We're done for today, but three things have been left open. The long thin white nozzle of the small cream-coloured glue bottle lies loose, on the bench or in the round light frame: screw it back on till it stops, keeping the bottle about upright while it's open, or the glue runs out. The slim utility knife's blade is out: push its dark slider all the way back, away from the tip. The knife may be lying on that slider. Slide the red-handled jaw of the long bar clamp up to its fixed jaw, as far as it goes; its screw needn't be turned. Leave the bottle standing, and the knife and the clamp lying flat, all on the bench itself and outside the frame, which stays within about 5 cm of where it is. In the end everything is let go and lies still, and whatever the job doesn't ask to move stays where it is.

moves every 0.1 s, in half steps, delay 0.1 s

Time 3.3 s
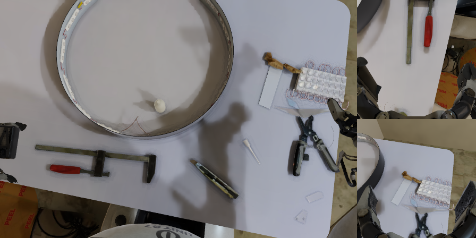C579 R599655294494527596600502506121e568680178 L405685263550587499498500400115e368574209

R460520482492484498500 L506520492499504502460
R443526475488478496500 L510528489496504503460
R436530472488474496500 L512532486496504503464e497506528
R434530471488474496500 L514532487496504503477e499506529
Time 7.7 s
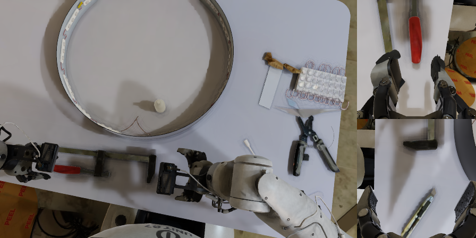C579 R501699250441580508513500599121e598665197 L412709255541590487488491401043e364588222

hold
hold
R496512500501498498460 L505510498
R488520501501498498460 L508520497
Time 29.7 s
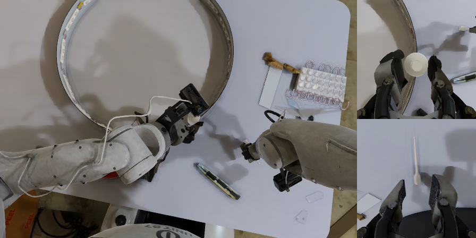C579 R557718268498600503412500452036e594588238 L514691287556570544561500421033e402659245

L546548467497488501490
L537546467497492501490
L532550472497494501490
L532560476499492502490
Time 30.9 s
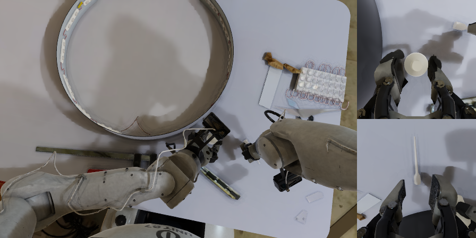C579 R557718268498600503412500452036e594588238 L528716278550571550570500429033e418671235

L502510496
L502506496500500500528
L501504498500500500528
L499504497500500500524
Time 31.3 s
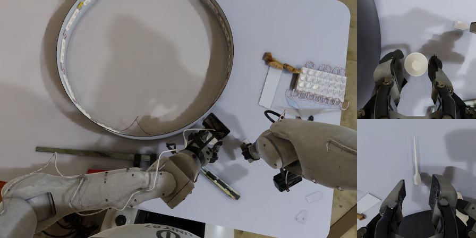C579 R557718268498600503412500452036e594588238 L529718278551571550570499429044e418671234

L499504497499500502507
L499504497
hold
hold
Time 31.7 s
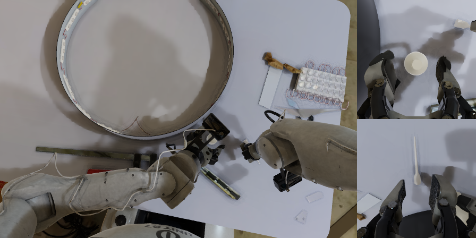C579 R557718268498600503412500452036e594588238 L528718277550571549571499429059e418671234

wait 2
L495494493
L488484487
L478464477
L469454468501504498500e460496482
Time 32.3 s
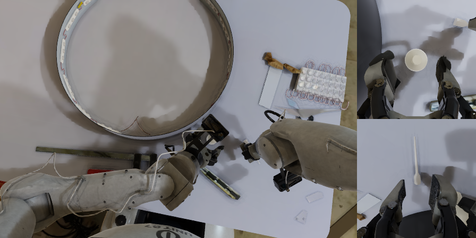C579 R557718268498600503412500452036e594588238 L527717276550571550571500429059e417671234

L462442469504514493500e438488482
L455438473505520491500
L449432485507526490500
L451430486508532488500
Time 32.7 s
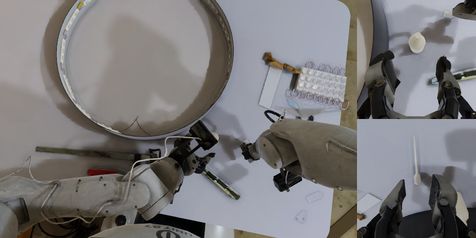C579 R557718268498600503412500452036e594588238 L520706271556568547565500424059e406668232

L448432492508532488500
L448432492507530490500
L458448494506522492500
L471462496505516494500
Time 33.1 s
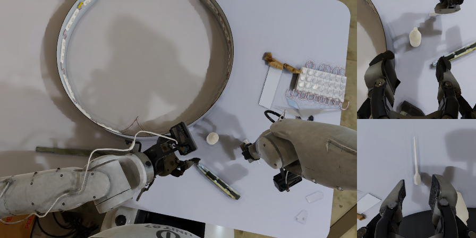C579 R557718268498600503412500452036e594588238 L510692268572561534543499410059e387656233

L484484496502508496500
L494494499
hold
hold
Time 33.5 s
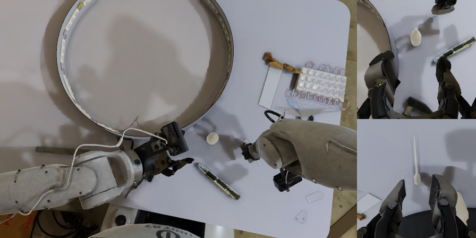C579 R557718268498600503412500452036e594589238 L507688268575559531539500408059e382651232

hold
R502510501500498500500
R504522502500496500500
R504534502500494500500
R503538499500492500500
R501530498
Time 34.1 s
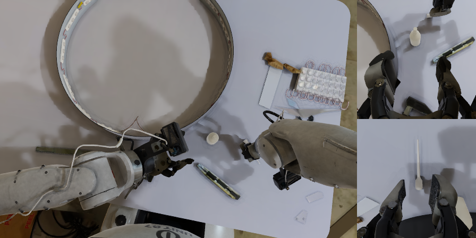C579 R558722269498600503414500450036e594591240 L507688267575559531539500408059e382651232

R499520497
R498514499
R498510499
R498506499500500500464
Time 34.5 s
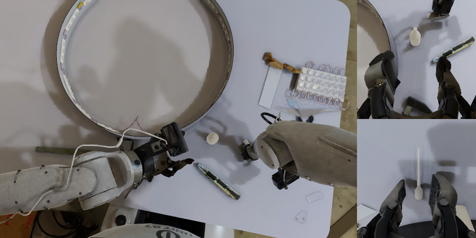C579 R558726269498600503414500448036e593594241 L507688267575559531539499408059e382651232

R498504499500500500464
R497498496498500499476
R498498499500500500491
R498498499500500500491
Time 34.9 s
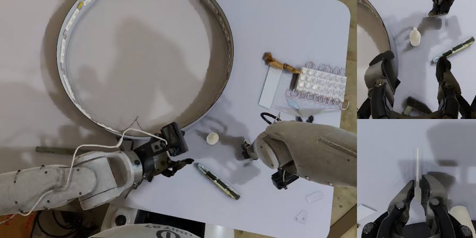C579 R558726269498600503414500449009e593595241 L507688267575559531539499408059e382651232

R498498499500500500491
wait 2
R498494499
R498490499
R500468500
R500446500
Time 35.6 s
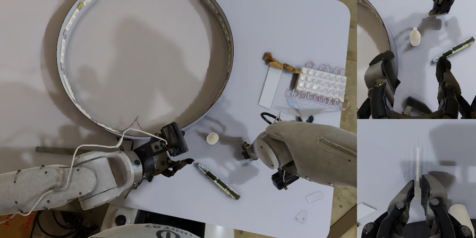C579 R558724268499600503414500449009e593593241 L507688267575559531539499408059e382651232

R499444502
R499454502
R499474502
R499490502
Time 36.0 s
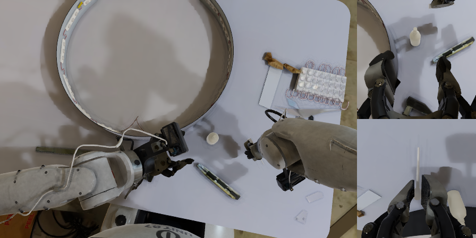C579 R558715268499600503414500449009e594586237 L507688267575559531539499408059e382651232

hold
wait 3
R498496499495504504491
R496494500494508508491
R496490507488518514491
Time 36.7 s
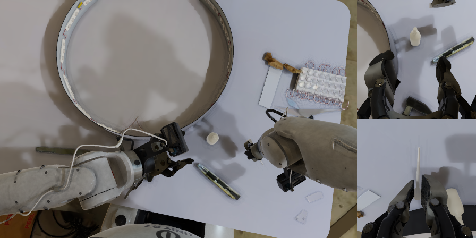C579 R558714267497600501414498449009e595586237 L507688267575559531539499408059e382651232

R495486506484526519491
R495484509483530520491
R493486505483528520491
R492486507483528520491
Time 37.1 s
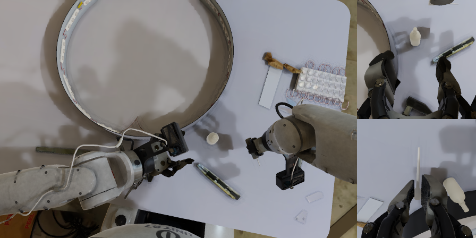C579 R556711268482598491408480467009e599588233 L507688267575559531539499408059e382651232

R490488506483528520491
R490488506483530520491
R490488506480530521491
R490488506480528521491
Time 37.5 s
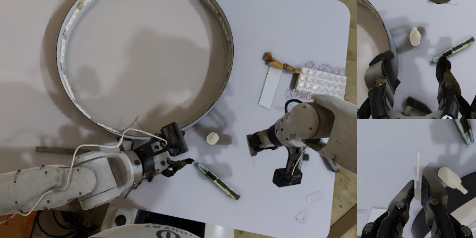C579 R553708268465592483407463490009e603592231 L507688267575559531539499408059e382651232

R489488508483528520491
R488488505483528520491
R488490505480528521491
R488490505480528521491
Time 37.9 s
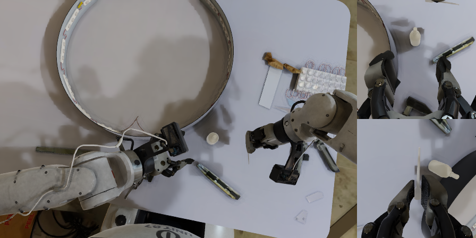C579 R550705269450584480413451511009e606596229 L507688267575559531539499408059e382651232

R488490505481528520491
R488492505481530520491
R488492505481530520491
R487492503480528521492
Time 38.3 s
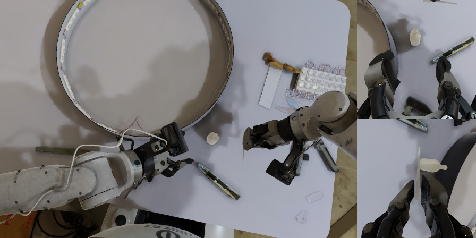C579 R547702270434572481427442535009e609601228 L507688267575559531539499408059e382651232

R487490504480528521492
R487492504481528520492
R487494504481528520492e518534478
R487494504480528521492e516536477
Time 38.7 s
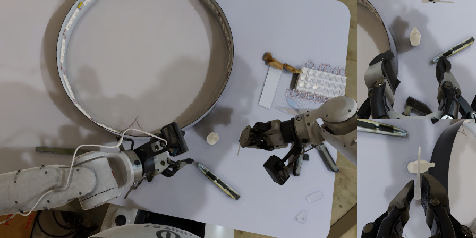C579 R543699271419558488447439559009e611606224 L507688267575559531539499408059e382651232

R487492504480528521492
R485494503480528521492
R485494503480528521492
R484496501480528521492
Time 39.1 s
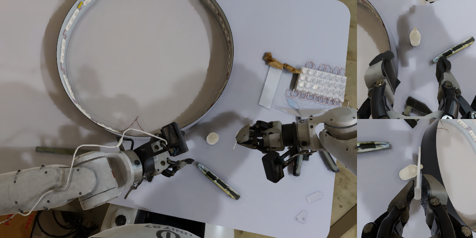C579 R540697272410543498471441576009e614612220 L507688267575559531539499408059e382651232

R483494503480528521492
R482496500480528521492
R482496500480528521492
R482496500478528520492
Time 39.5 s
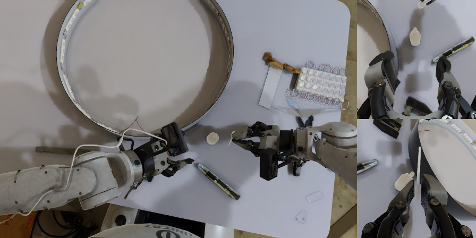C579 R537695274405529513496450587009e616616217 L507688267575559531539499408059e382651232

R481496502480528521492
R481498502480526521492
R482500500480526521492
R481498502481528520492e506526474
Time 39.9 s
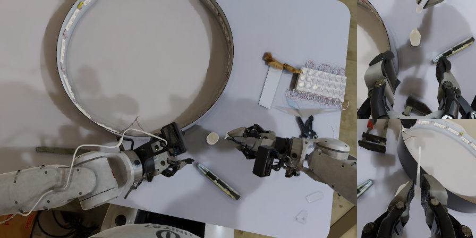C579 R533693275406517529521464591009e617620213 L507688267575559531539499408059e382651232

R480498499478528520492e507526472
R479496501480526521492
R482500500481524520492
R487502498486516513492
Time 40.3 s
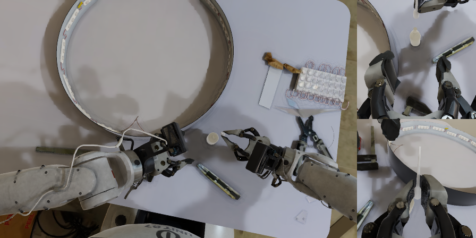C579 R530692277411508545543481588009e618624209 L507688267575559531539499408059e382651232

R487502498487514512492
R487502503486518513492
R486502497488516514492
R487502495490512511492
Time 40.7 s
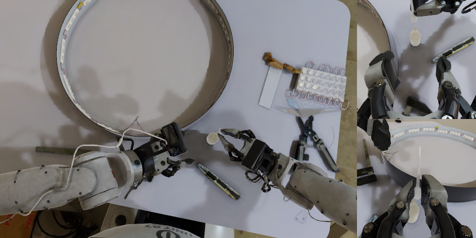C579 R528691277416505555554491584009e618626208 L507688267575559531539499408059e382651232

R487500498491510509492
R492502498495506506492
R495504497
R496502498
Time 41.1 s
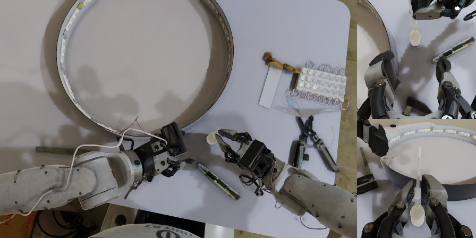C579 R526692277420503561561500580009e618628208 L507688267575559531539499408059e382651232

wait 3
R501506498
R502508496503500499492
R505512496506500501492
R505516496507500504492
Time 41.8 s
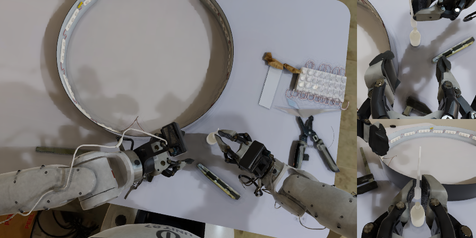C579 R526692277421501561561499579009e617629208 L507688267575559531539499408059e382651232

R505518496505500503492
R503516495504500500492
R502514496
R501512498
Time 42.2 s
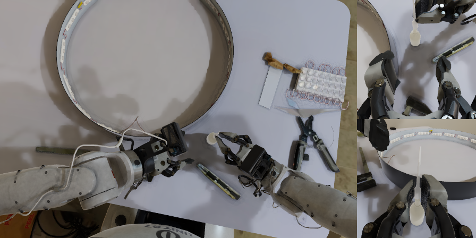C579 R527694276421498561561497579009e616631209 L507688267575559531539499408059e382651232

R500512500
R500514500
R500514500
R500510500
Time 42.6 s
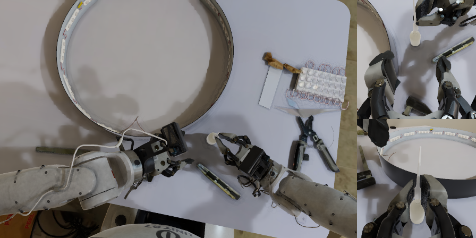C579 R527697276421498561561496579009e615633210 L507688267575559531539499408059e382651232

R500506500
hold
hold
hold
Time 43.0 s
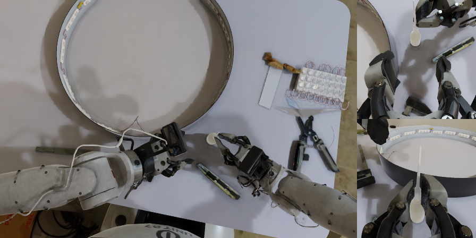C579 R527698276421498561561496579009e615634211 L507688267575559531539499408059e382651232

hold
R502504501
R499506502
R499512502
R498516499
R501512498500500500540
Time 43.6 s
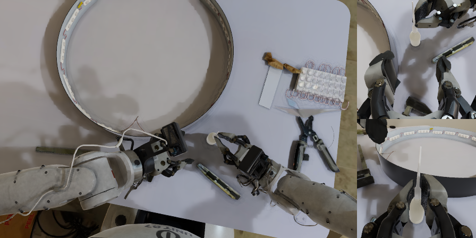C579 R527699277421497561561496579009e614634211 L507688267575559531539499408059e382651232

R501508498500500500540
R501504498500500500539 L499490502
R498502499500500500519 L499482502
R500512500496500498507 L502466505500498504469
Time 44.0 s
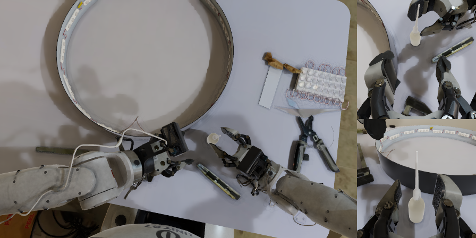C579 R527700276421497561561496579052e614635212 L507687267575559531539499408059e382651233

R500520500494500495500 L504458509497496505469
R498538499489500490500 L513454518494494508479
R498550499486498488500 L516462526491492513495
R498556499485498486500 L519466532489490517500
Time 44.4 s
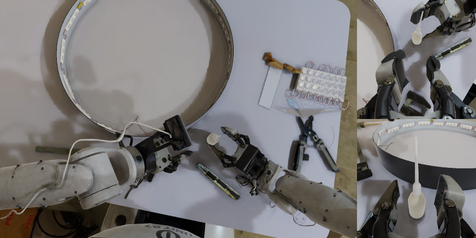C579 R526705277421504561561498579056e613636213 L507682269569566530542497409030e387652238

R498556499485500486500 L518472536486486518500
R498546499489500490500e494514499 L514474534486486518500
R499538497493500492500e495516497 L510476530486488518500
R501526498 L505476525484488519500e549460576
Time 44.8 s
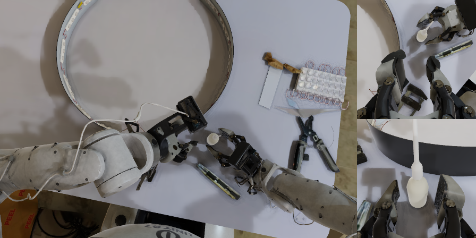C579 R526714277421515560560499580056e612637214 L509678273558576528550495413029e398655248

R500516500 L503476521484486519500e543444578
R500508500500500500460 L494476521486488520500
R500502500499500502460 L491478513484488519500
R500500500500500500460 L488478510482486518500e513402567
